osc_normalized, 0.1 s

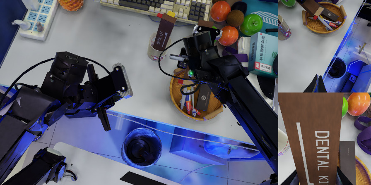R 461 0 142, 64 -1 -77, 9 -99 9, 44. L 237 177 201, 43 -59 -68, -81 -59 0, 0. Camera 80 120 755, 32 2 -95, 32 -94 8

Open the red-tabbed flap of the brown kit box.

[0.060, -0.004, 0.025, 0.014, -0.007, 0.005, 0.36, 0.000, 0.000, 0.000, 0.000, 0.000, 0.000, 1.00]
